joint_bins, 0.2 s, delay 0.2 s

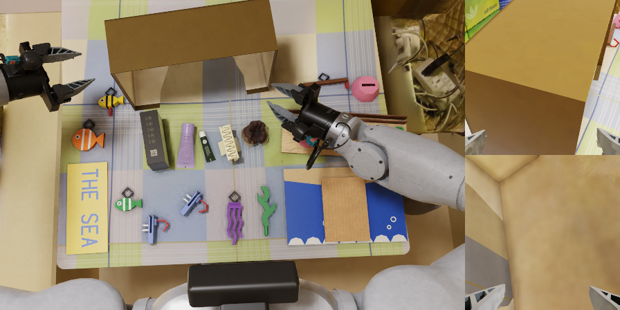R joints -31 -27 -19 -99 1 -15 -23, 432 -94 154, 62 75 -25, 54 -17 83, 45. L joints 42 -15 -30 -78 -55 3 -59, 468 289 251, 39 -75 -53, -89 -46 0, 60. Camera 91 11 1116, 22 -1 -98, -5 -100 0

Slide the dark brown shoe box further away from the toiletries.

143 108 118 126 96 162 107 141 128 128 128 128 128 128 128 189
